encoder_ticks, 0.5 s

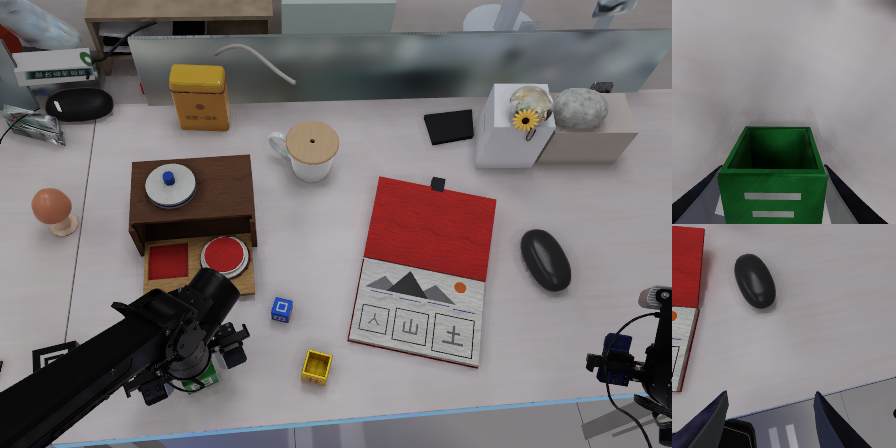R joints -38 55 51 -49 -18 -21, 233 -430 169, 63 -14 -77, -21 -98 0, 59. L joints -30 99 64 -51 -5 -57, 267 146 26, 7 3 -100, 39 -92 0, 70. Camera 30 15 865, 49 -9 -86, -7 -100 7
1616,2672,2627,1493,1841,1804,59,1702,3179,2780,1463,1996,1405,70

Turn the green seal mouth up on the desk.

1616,2672,2627,1493,1841,1804,60,1799,3315,2937,1281,2181,1525,70
